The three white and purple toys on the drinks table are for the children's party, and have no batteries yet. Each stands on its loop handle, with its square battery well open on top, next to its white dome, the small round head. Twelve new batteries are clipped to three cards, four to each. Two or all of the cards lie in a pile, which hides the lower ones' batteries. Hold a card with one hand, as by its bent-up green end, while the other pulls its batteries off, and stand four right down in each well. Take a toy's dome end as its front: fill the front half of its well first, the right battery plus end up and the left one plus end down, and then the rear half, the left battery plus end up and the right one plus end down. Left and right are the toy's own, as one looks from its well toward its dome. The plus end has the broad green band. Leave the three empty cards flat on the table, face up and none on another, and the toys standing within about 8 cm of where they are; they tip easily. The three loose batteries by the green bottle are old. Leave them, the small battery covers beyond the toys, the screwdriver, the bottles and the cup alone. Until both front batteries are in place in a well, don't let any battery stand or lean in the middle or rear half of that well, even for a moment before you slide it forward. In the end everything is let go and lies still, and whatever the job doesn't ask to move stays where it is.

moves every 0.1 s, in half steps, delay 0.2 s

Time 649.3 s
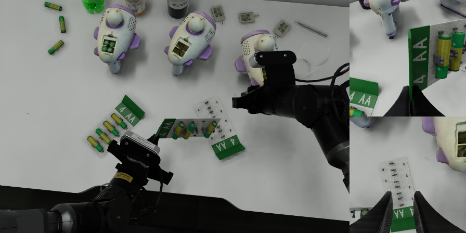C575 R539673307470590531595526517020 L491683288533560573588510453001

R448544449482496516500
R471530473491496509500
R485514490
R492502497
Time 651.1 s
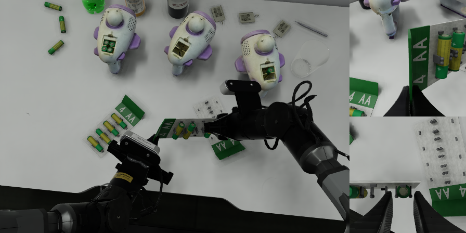C575 R524687295457589516590542514020 L491683288533560573588510453001

R498506504
R500502504
hold
hold
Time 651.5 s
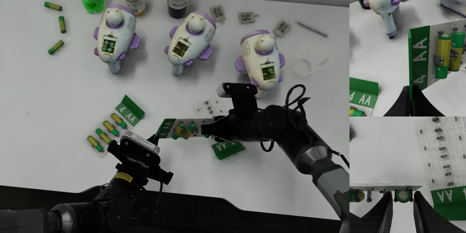C575 R523689294457589516590542514020 L491683288533560573588510453001

hold
hold
hold
hold
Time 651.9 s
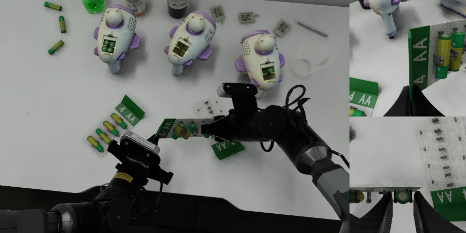C575 R523689294457589517590542514020 L491683288533560573588510453001

R500500500500500500480
R500500500500500500480
R500500500500500500488
R500500500500500500488
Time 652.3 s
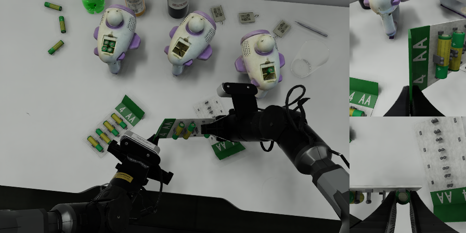C575 R523689295457589517590541514012 L491683288533560573588510453001

R500500500500500500488
R502498496
R503496490
R506494483
R508490479
R513466476 L498496504
R521444475 L497496506
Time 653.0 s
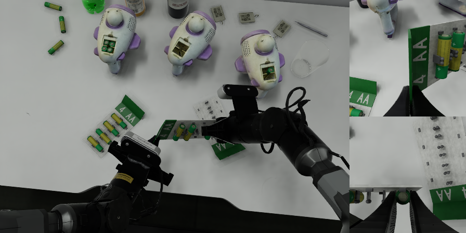C575 R524689293457589517590541513012 L491684287534560572587509452001

R536412496511502491490 L497498506
R546388517522504481490
R567386559537506472490
R580394588544508465490
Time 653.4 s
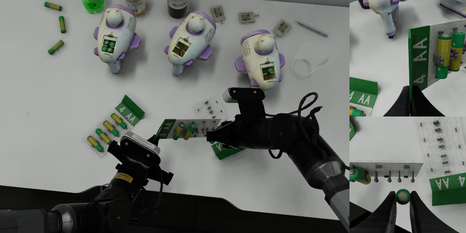C575 R527681291458589518591539515012 L491683287533560573588509453001

R591426611546508463490
R600452622546508463490
R596480620541508469490
R590502617535506474490
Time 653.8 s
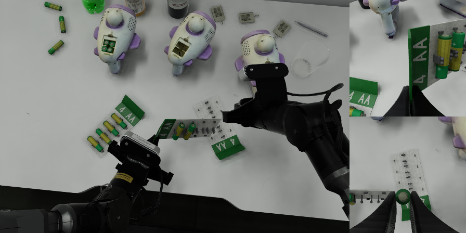C575 R538668304475589539596519520012 L491683288533560573588509453001

R571510593526502481490
R556512572519502488490
R535500544511500495490
R519492528508500497490
